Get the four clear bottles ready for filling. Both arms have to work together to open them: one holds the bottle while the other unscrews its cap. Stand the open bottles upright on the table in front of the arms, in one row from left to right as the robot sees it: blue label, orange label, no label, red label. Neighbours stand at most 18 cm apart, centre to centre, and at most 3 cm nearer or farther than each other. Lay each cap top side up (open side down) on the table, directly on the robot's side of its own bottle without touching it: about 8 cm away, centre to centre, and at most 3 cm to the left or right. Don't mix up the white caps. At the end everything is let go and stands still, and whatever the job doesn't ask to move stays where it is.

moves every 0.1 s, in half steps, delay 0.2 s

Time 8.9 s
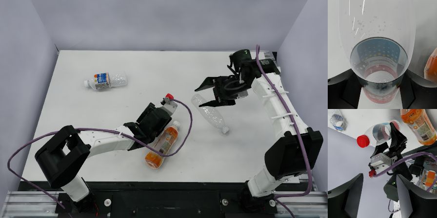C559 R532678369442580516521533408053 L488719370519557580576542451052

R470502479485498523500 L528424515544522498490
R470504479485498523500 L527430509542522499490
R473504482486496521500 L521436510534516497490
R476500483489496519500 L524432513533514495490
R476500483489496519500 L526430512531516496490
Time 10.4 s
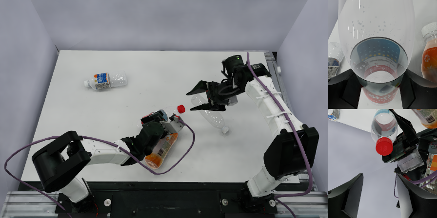C559 R525680366432573506518526405053 L494711369536536586558564449052

R499492498 L505488502
R501496497
hold
L500504500
L499506498
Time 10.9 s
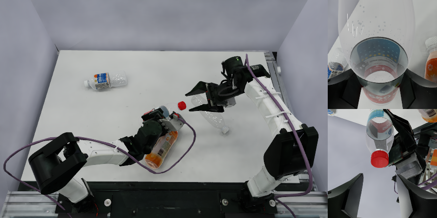C559 R524679365429570505518525405053 L495707369538531587560563451052

L499504498
L499506498
L500506500
L498504501
L498504501
L497504499
R483512502501502497500 L498504501
R465526502 L498504501
R458534505 L498504501
R456536511 L498504501
R470526517505506497500 L497504499
R483520520505506497500 L498504501
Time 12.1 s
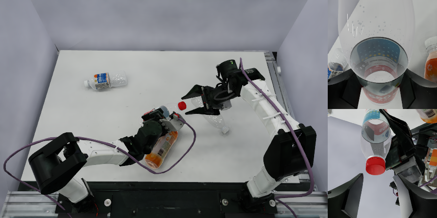C559 R519683363429570503520524405053 L495707369539531587560563451052

R491514518504506496500
R495506516504504496500
R495506512503504496500
R496506509
R496506509
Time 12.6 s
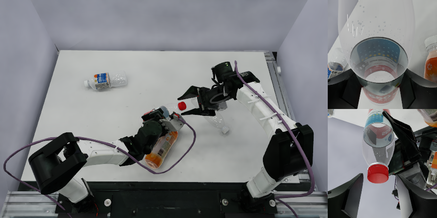C559 R517685365429570505518526405053 L495707369538531587559564451052

R496506506
R498506505501502497460
R500504504499500498460
R501504502499500498460
R501504502500500500471
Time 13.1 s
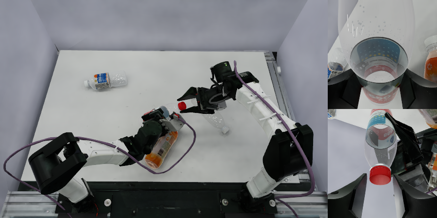C559 R517685366430571507517527405030 L495707369538531587560563451052

R501502502500500500471
R501502502500500500471
R501502502531468496490
R499502503564436493490 L500502500
R499500503593406490490 L497502499
R499496503611390490490
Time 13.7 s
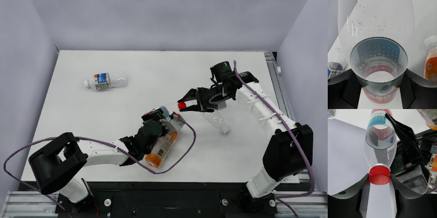C559 R517686366430571507525533409030 L495708369538532587559564451052

R500494500620382490490 L499500498
R502494499624378490490
R502494499624376490490 L501502497
R502492499624376490490
R502492499624376490490 L499502498
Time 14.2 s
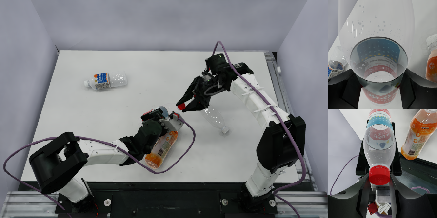C559 R516686366430571507568569477030 L494708369537532587560564451052

R502492499623374490490
R499492498623374490490 L499502498
R497488499624374490490
R497486499625374491490 L504494500
R499478498628374492490 L508488503504502494490
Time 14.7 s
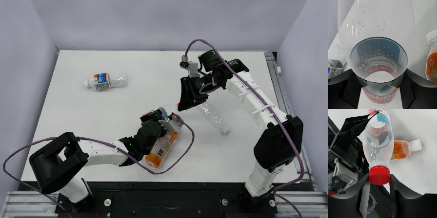C559 R516687365431572505555548568030 L493710369536534587559564451052

R505472497594406496490 L506488504504504494490
R508468498563438500490 L504490503504502494490
R513466498535466503490 L497494504
R516464496520480504490 L497500499
R518462496513488505490 L496500500
